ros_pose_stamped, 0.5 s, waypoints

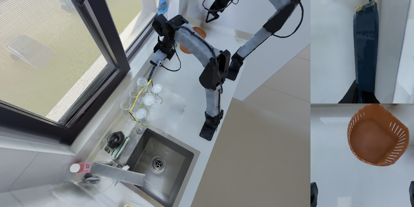R 270 -274 293, 42 0 -91, -1 -100 -1, 98. L 409 91 224, 33 1 -94, 94 0 33, 5. Camera 124 560 818, 27 -33 -91, -87 -49 -8
right_pose: {position: {x: 0.2705, y: -0.2742, z: 0.2926}, orientation: {x: -0.976, y: 0.007, z: -0.216, w: 0.001}}
right_gripper: {position: 0.0982}
left_pose: {position: {x: 0.4088, y: 0.0914, z: 0.2237}, orientation: {x: 0.696, y: 0.699, z: 0.123, w: 0.114}}
left_gripper: {position: 0.0048}

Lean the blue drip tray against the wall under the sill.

right_pose: {position: {x: 0.2704, y: -0.2742, z: 0.2926}, orientation: {x: -0.976, y: 0.007, z: -0.216, w: 0.001}}
left_pose: {position: {x: 0.4232, y: 0.0903, z: 0.2037}, orientation: {x: 0.701, y: 0.701, z: 0.095, w: 0.090}}
left_gripper: {position: 0.0000}
